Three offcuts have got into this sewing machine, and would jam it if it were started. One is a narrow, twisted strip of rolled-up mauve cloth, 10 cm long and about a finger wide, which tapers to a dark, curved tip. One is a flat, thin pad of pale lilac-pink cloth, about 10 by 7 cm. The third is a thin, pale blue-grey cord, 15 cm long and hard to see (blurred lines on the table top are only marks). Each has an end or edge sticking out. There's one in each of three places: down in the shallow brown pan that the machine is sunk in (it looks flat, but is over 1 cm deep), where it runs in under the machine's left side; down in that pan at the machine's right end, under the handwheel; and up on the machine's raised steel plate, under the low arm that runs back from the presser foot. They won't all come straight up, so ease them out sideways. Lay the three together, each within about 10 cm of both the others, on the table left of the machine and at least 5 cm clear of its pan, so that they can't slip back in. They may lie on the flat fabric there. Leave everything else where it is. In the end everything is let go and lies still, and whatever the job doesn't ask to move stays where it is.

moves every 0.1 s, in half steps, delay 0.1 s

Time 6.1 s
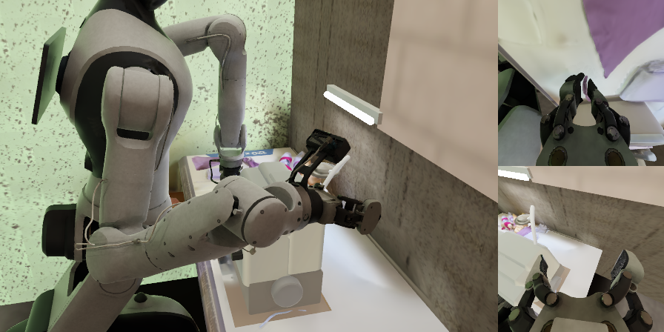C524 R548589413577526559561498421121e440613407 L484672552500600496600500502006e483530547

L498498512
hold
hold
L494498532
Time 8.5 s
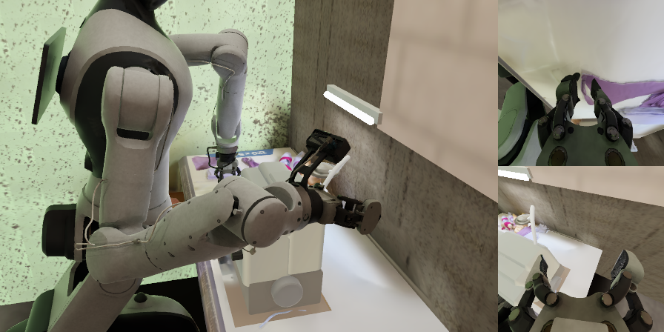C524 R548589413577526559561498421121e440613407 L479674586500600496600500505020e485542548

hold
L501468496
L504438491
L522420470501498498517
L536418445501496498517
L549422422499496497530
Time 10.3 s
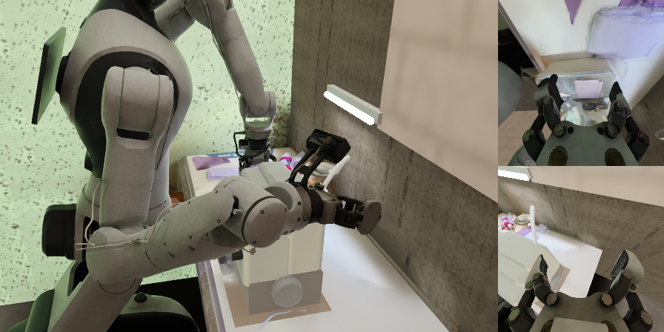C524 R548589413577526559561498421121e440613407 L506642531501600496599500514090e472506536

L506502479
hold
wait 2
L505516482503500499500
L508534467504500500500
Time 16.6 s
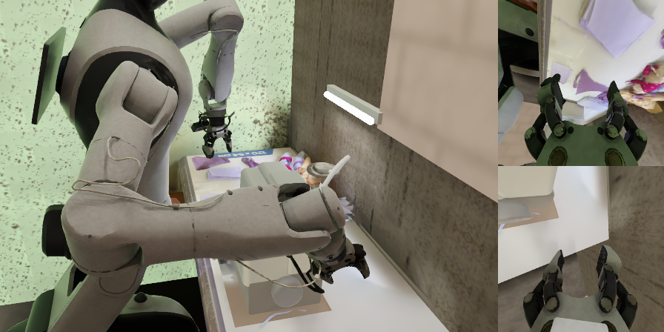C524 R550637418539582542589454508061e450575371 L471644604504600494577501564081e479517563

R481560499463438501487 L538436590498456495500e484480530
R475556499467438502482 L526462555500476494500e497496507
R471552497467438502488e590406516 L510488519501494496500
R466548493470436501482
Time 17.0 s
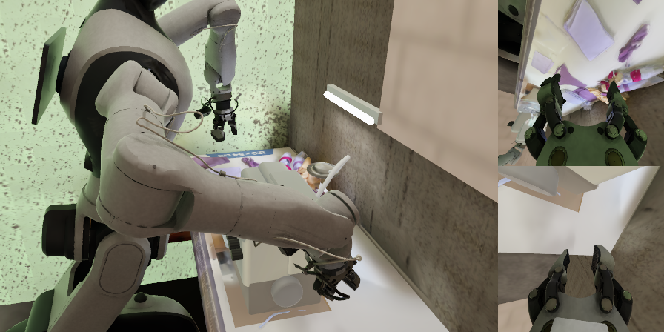C524 R547648419522591535574461555040e467556369 L477635618509599494560500580081e477513568

R460546498474434501487
R456542496477434500493 Le509512488
R451536498477434498500 Le510514485
R446532501482434497500
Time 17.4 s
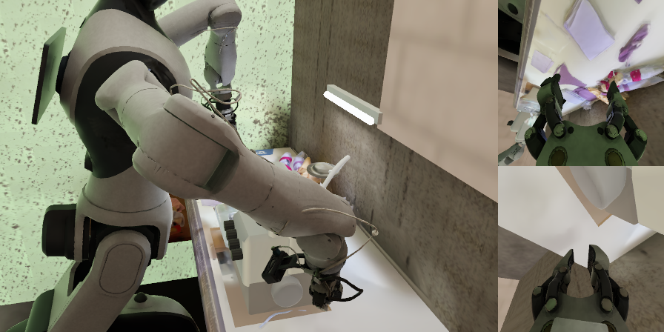C524 R539656419510596525537473589026e479545373 L477635617509599494560500580081e477514567

R444528502484434498500
R442522499486434497500
R443518504488432498500
R440516505491434496500
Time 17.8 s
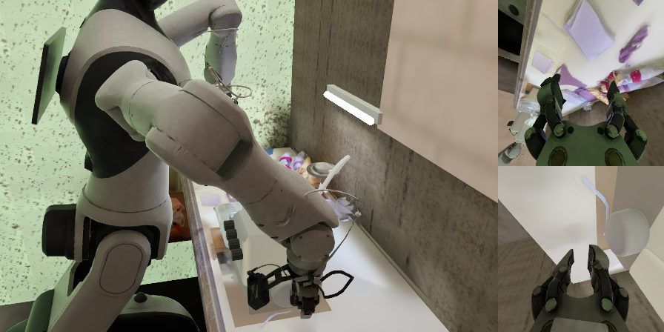C524 R528662419502599517489484598026e483541376 L477635617509599494560500580081e478515567

R438514504491432495500 Le507512488
R434512505493434495500e547448544 Le507512488
R436510505493434497500e561442560
R432508498490432498500
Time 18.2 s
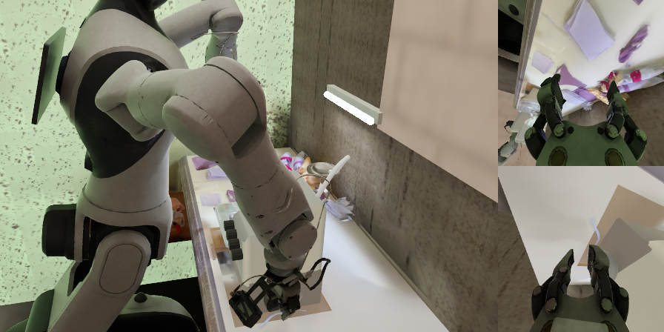C524 R516665420501599512443490582026e490534382 L477635617509599494560500580081e479516565

R430508503494434498500
R457504501497464501500e569462593
R479502488493486506500
R496502494
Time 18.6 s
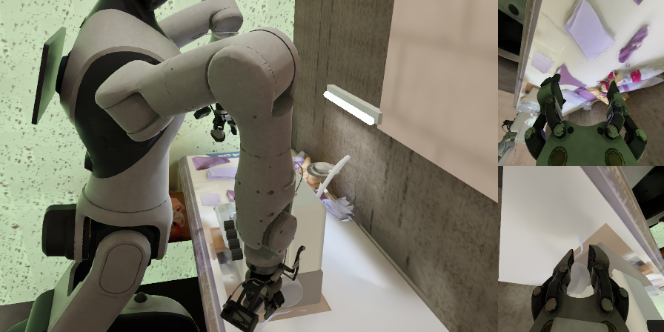C524 R506666421498600509419493558026e501526397 L477635617509599494560500580081e479516565

hold
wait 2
R502520507500500500494
R506538513500500500494
R501540513500500500495e536534540
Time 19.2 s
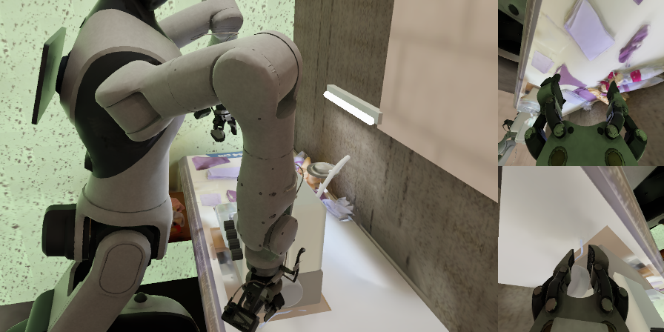C524 R507669421498600508418493557022e503528399 L477635617509599494560500580081e479517565

R498536510e538526551
R499530504
R499524502
R500514500e515510527
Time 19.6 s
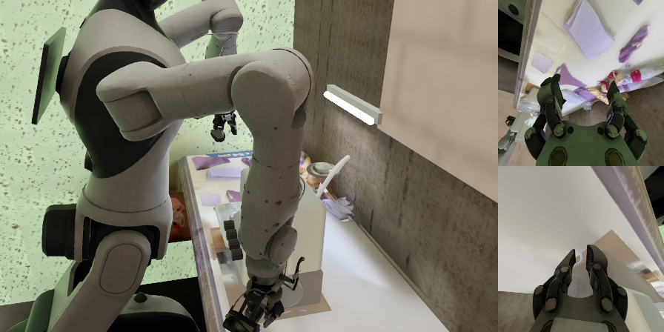C524 R507675423498600509418493557019e509533405 L477635617509599494560500580081e479517565

R500504500e513502527
R500500500
R500500500500500500500
hold
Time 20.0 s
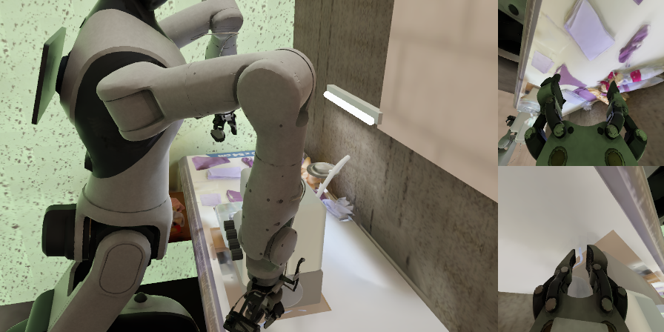C524 R507676424498600509418494557019e510534408 L477635617509599494560500580081e479517565

hold
hold
hold
R500500500500500500481
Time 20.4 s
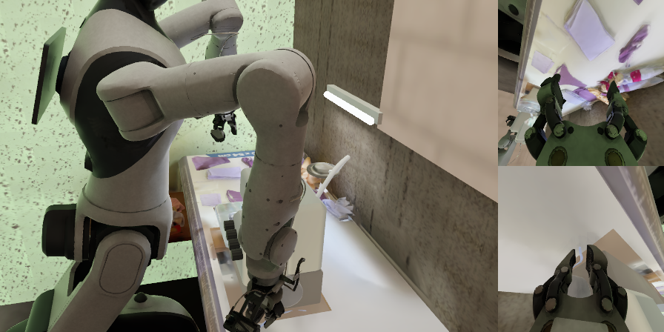C524 R507676424499600509419493558019e510534408 L477635617509599494560500580081e479517565

R500500500500500500481
R500500500500500500492
hold
hold
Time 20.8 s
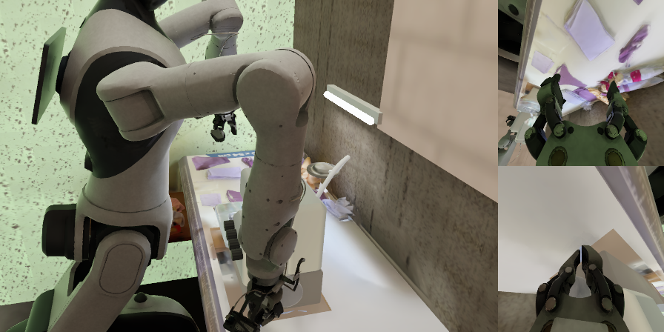C524 R507676424499600509419493558002e510534407 L477635617509599494560500580081e479517565

hold
R501494485
R505488470
R513482456e506478524
R521480450e510476536
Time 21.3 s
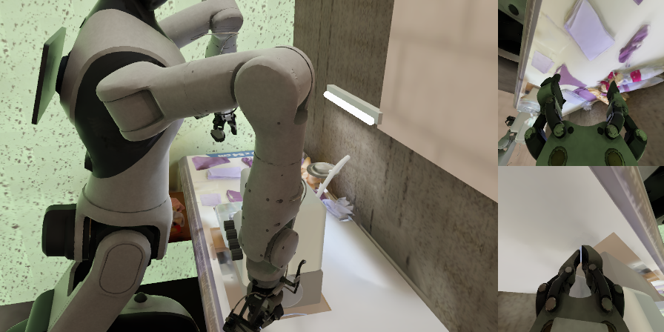C524 R507674421498599510419492558002e510532407 L477635617509599494560500580081e479517565

R526476444
R530474443
R522484466e505488521
R511494487e508498523
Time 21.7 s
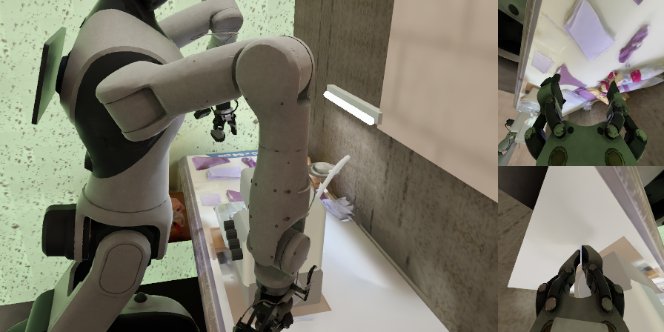C524 R512670411498599510419493558002e510528411 L477635617509599494560500580081e479517565

R499500497
R497500497
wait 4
R512458507496504500499
R527416515491510501499
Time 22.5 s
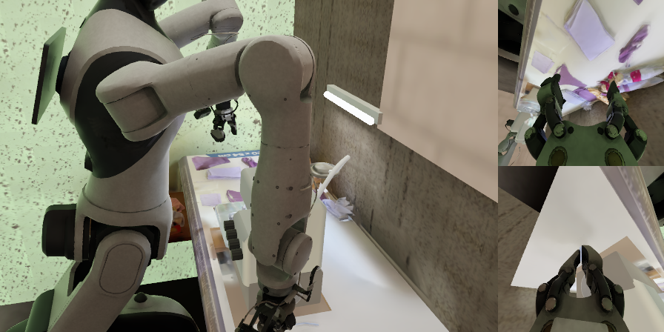C524 R512668410498600508419493559002e510525414 L477635617509599494560500580081e479517565

R554384532485520501499
R564370540478526502499e457388584
R565362549480526503499e444394584
R559358548481526504499
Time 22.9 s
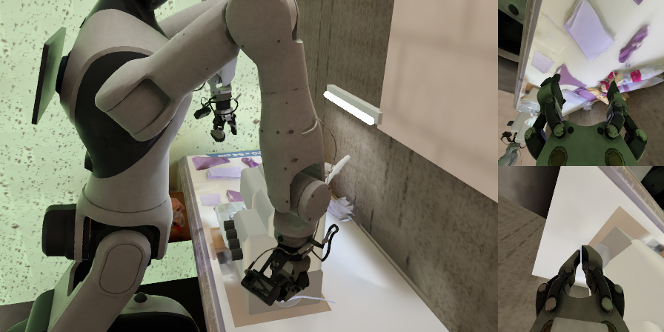C524 R520646415494600496431498573002e503507425 L477635617509599494560500580081e479517565

R547352544492526503499
R538348540499524502499
R528346534505524498499
R517346534510520497499e399438478
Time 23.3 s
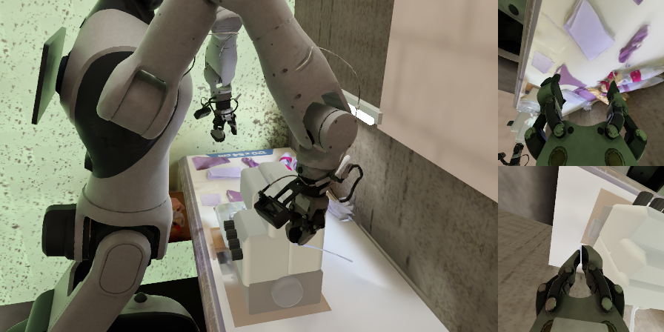C524 R526617424486599493448499585002e488490433 L477635617509599494560500580081e479517565

R505346536514518497499e394448463
R502348546521516495499
R494354555526512495499
R487360561528508494499
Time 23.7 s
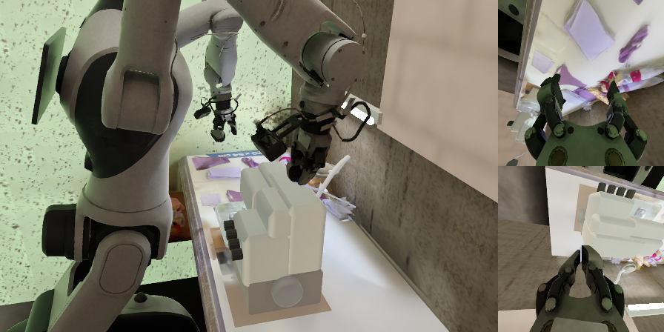C524 R524586432485599506460488591002e468481428 L477635617509599494560500580081e479517565

R478380584531500497499
R472398605534494500499e447498460
R464436626535486505499e475504460
R459464639535480505499
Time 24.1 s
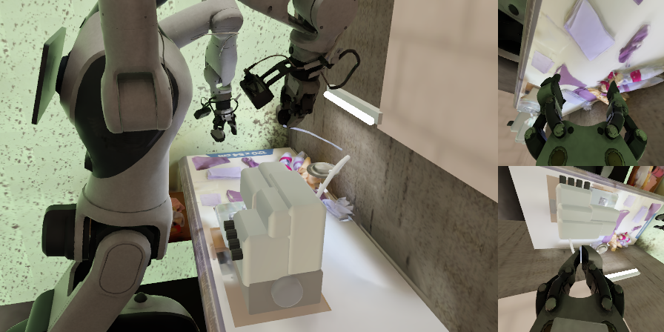C524 R519564451484594529461467586002e456478423 L477635617509599494560500580081e479517565

R452500640529480509499
R451522638524480511499
R449548632517482511499e559510508
R448564628512486509499e566512519
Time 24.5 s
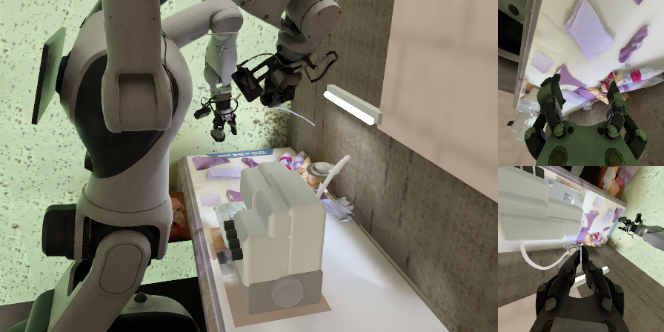C524 R510564480474586544453449572002e460479423 L477635617509599494560500580081e479517565

R445578620509488510499
R445588614505492508499
R444598605502494507499
R442604600500496506499e573530577
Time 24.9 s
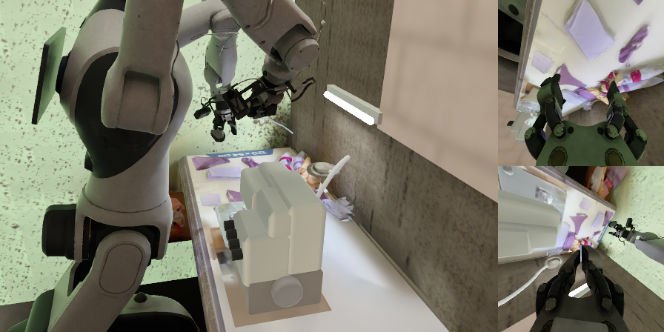C524 R501580505468581549451442565002e473482432 L477635617509599494560500580081e479517565

R441612593497498507499e577542579
R440614588499500508499
R442618585499502508499
R441620580498504506499
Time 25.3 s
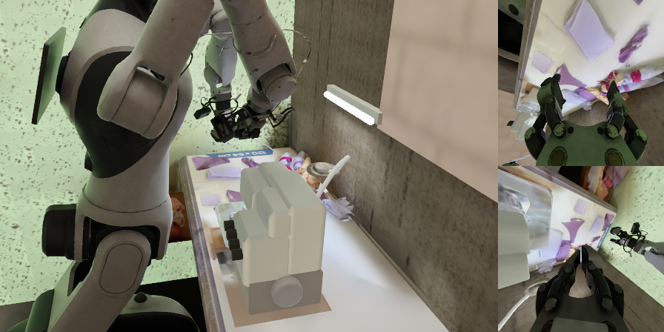C524 R492602525467580549454440566002e487491450 L477635617509599494560500580081e479517565

R442624578495506502499
R441626576491508501499e549596585
R443618570487510495499e541600572
R443606570485512494499
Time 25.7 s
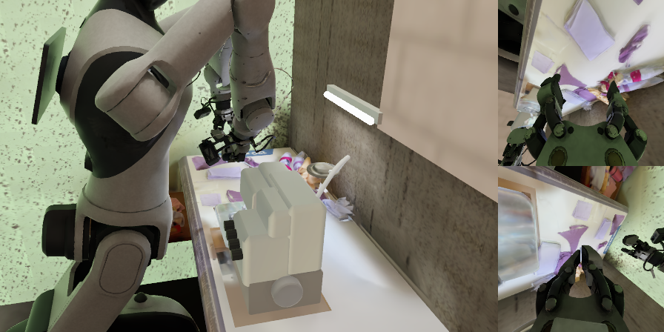C524 R483627541472583548458445572002e495507469 L477635617509599494560500580081e479517565

R448588562482512491499
R456578552479512488499e499580559
R471542530490506494499e510554523
R479508515
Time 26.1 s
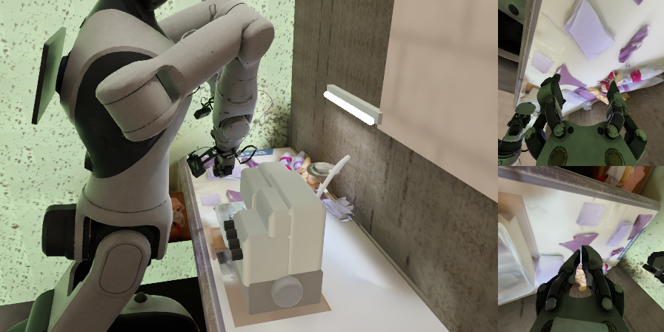C524 R475644551483591538462458582002e496521482 L477635617509599494560500580081e479517565

R499498504
R500498504
R501498503
hold
R481526499497498490499
R463554496496494483499
R447570488492490486499e503568527
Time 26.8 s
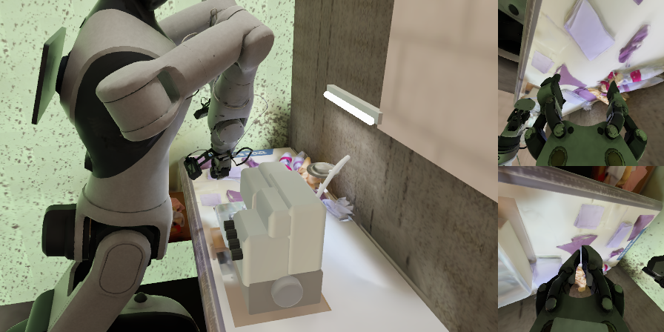C524 R473648553487591538460460582002e496526484 L477635617509599494560500580081e479517565

R455570489492492486499e520588510
R463564496496498494499
R471562497498498499499
R489560496e509570499
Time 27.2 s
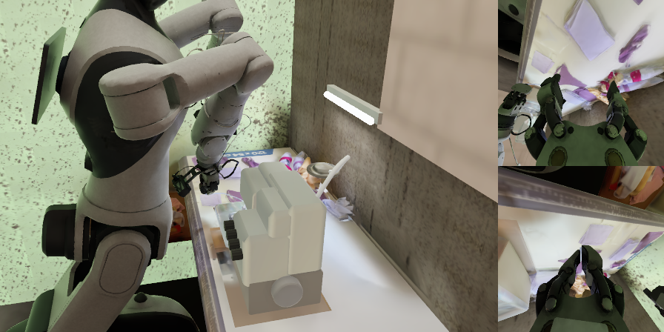C524 R465661551493594534453467582002e497540488 L477635617509599494560500580081e479517565

R493556495e508566495
R497546497
R499538497
R498520499
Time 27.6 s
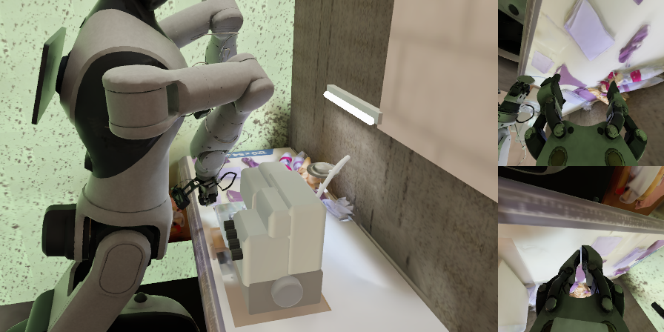C524 R464671551493594534453467582002e497551487 L477635617509599494560500580081e479517565

R496506499e504512495
Re504508495
hold
hold
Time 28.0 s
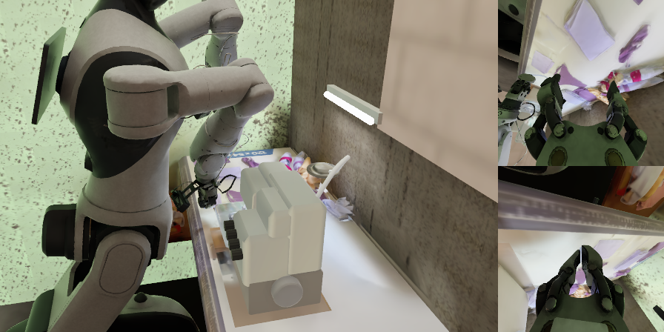C524 R464673551493594534452467582002e497553487 L477635617509599494560500580081e479517565

hold
R503500499500500500519
R503500499500500500519
R500500500500500500513
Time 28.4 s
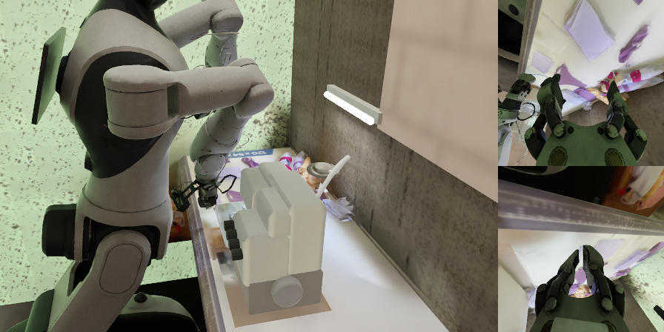C524 R464673551493594534453467582012e498553487 L477635617509599494560500580081e479517565

hold
hold
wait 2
R502472490
R503444480
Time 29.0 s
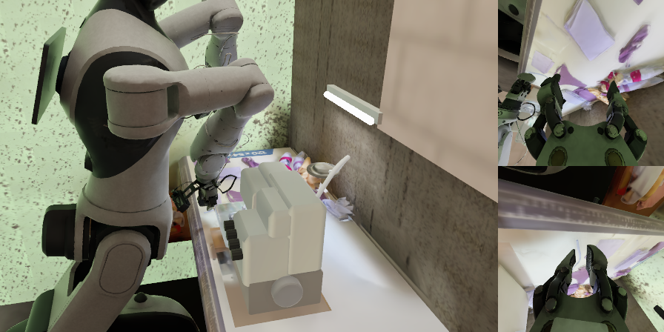C524 R464672550493594534452467582019e498552486 L477635617509599494560500580081e479517565

R517418479503504503500
R523404479504506506500
R529392479505508508500e545432427
R531386480507508509500e543432416
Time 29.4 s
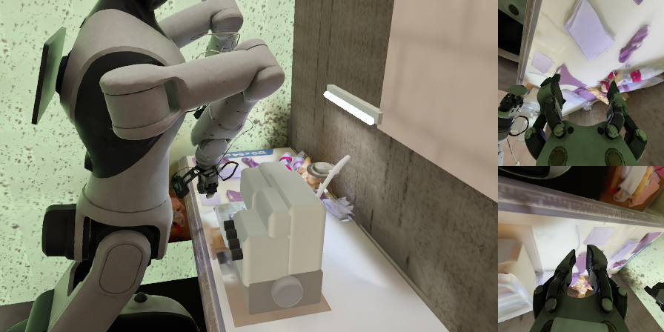C524 R465656546490593535455465582019e504541480 L477635617509599494560500580081e479517565

R523430492506506507500
R513476499
R503498499
hold
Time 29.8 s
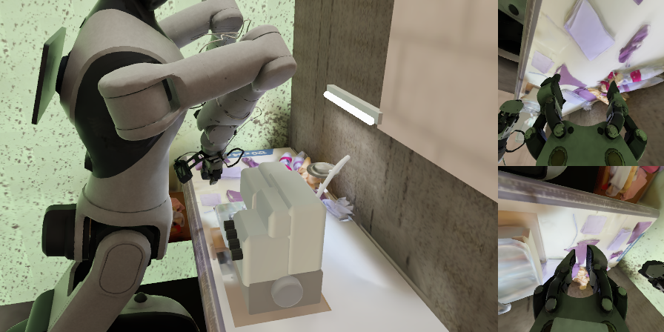C524 R468645544488592538459461582019e508533470 L477635617509599494560500580081e479517565

hold
hold
hold
hold
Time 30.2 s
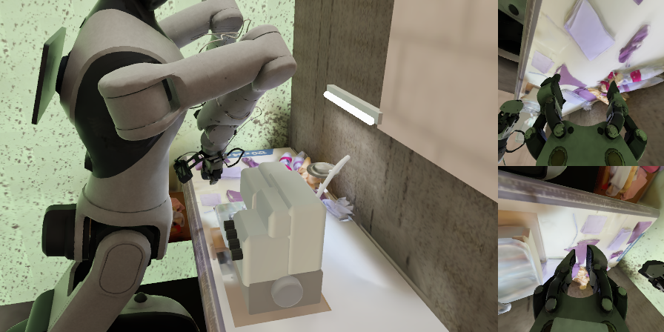C524 R468644544488592538459461582019e508533470 L477635617509599494560500580081e479517565

hold
hold
hold
hold
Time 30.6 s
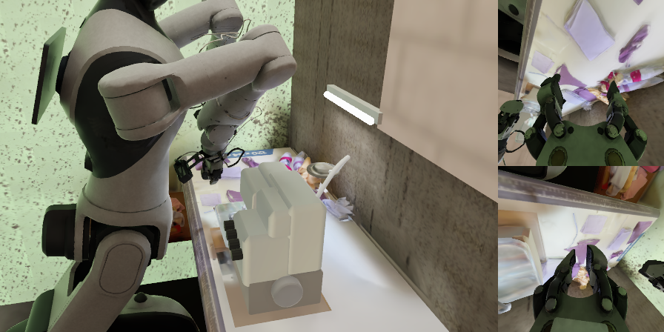C524 R468644544488592538459461582019e508533470 L477635617509599494560500580081e479517565

hold
hold
hold
hold
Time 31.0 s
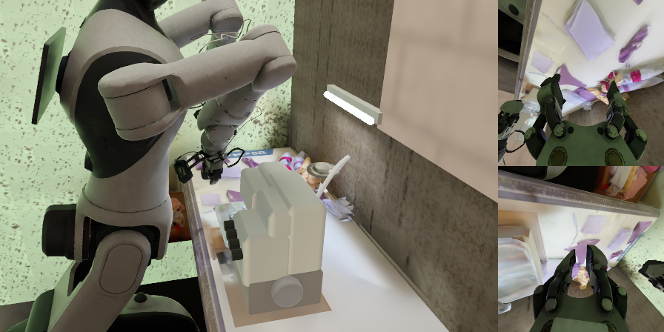C524 R468644544488592538459461582019e508533470 L477635617509599494560500580081e479517565

done
